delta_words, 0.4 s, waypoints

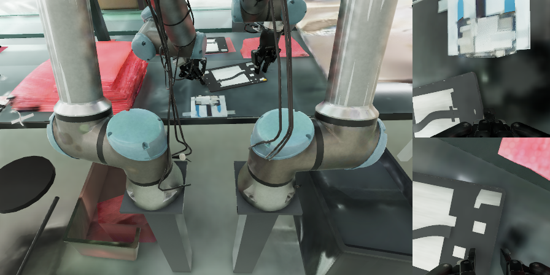R 217 548 883, -12 99 -7, 87 14 47, 36. L -28 550 815, 50 87 1, -87 50 -2, 0. Camera 565, -2 74 68, 100 2 0

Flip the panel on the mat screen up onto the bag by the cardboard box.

R left 4 down 4 near 2 tipaway 0 close 1 L right 0 tipaway 0
